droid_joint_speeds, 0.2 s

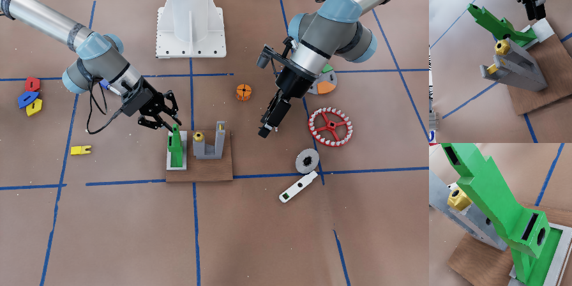R joints 26 -65 87 -26 93 59, 451 -65 73, 36 61 -71, 44 -78 -45, 30. L joints -40 -112 -102 -134 -100 44, 546 165 200, 47 -45 -76, -72 30 -62, 88. Camera 863 -5 804, -43 7 -90, 7 100 4

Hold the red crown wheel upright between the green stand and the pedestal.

[0.00, 0.00, 0.00, 0.00, 0.00, 0.00, 0.65, 0.05, 0.11, 0.02, -0.11, 0.11, -0.30, 0.01]
